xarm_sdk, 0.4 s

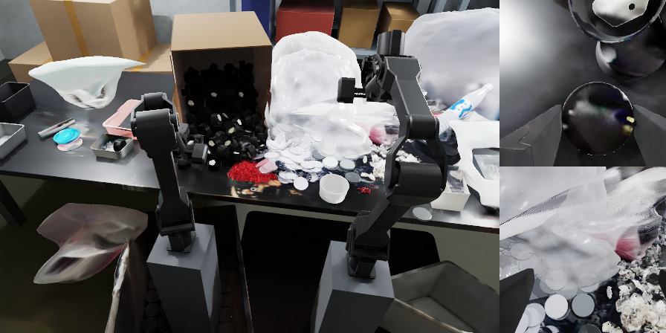R 354 -228 271, 75 -1 -66, 0 -100 2, 86. L 297 318 24, 43 0 -90, -1 -100 -1, 42. Camera -485 -30 714, 75 12 -65, 16 -99 0
right.set_servo_cartesian([354.3, -228.1, 271.2, 178.5, -48.9, 1.3])
right.set_gripper_position(850)
left.set_servo_cartesian([297.1, 318.1, 23.5, -179.4, -25.3, -1.0])
left.set_gripper_position(420)

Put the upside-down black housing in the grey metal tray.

right.set_servo_cartesian([354.3, -227.9, 271.4, 178.6, -49.0, 1.2])
left.set_servo_cartesian([281.4, 322.1, 58.5, -179.4, -25.3, -1.0])
left.set_gripper_position(361)
